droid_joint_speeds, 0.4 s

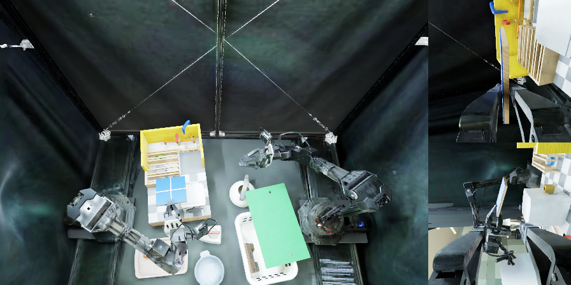R joints -56 -5 42 107 70 -41, 177 -98 279, -17 99 0, 1 0 -100, 39. L joints -30 11 7 59 119 -32, 8 167 288, 95 15 -27, -27 -4 -96, 8. Camera -218 11 1244, 44 0 -90, 2 -100 0

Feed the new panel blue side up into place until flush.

[0.00, 0.00, 0.00, 0.00, 0.00, 0.00, 0.36, 0.29, 0.30, -0.27, 0.34, -0.15, 0.19, 1.00]
